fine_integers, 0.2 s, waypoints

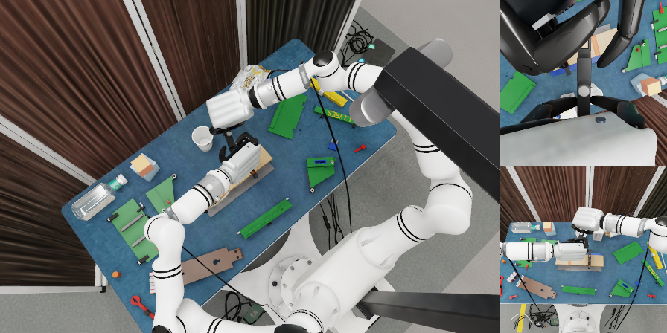R 489 0 359, -1 9 -100, 33 94 8, 15, tips -10 81 127, -8 120 133, -15 88 81, -33 87 76, -52 92 73. L 443 14 357, 81 -23 -53, -32 -94 -9, 34, tips -7 70 138, -6 126 145, 6 89 89, 23 90 84, 42 97 82. Camera 139 207 1201, 26 -21 -94, -64 -77 0
48877,39,35925,-5170,-30694,-1307,1477,-961,8062,12713,-809,11992,13296,-1499,8800,8074,-3286,8739,7594,-5191,9224,7273,44346,1446,35662,26348,-5086,14763,3429,-734,7000,13805,-568,12621,14501,559,8898,8882,2345,9032,8420,4190,9707,8172

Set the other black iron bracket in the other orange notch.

48873,34,35914,-5172,-30710,-1325,0,-962,8025,12726,-809,11996,13298,-1499,8800,8074,-3286,8739,7594,-5191,9224,7273,44602,1261,35374,26378,-5120,14706,3403,-734,7006,13803,-564,12549,14479,560,8898,8884,2345,9032,8420,4191,9707,8174
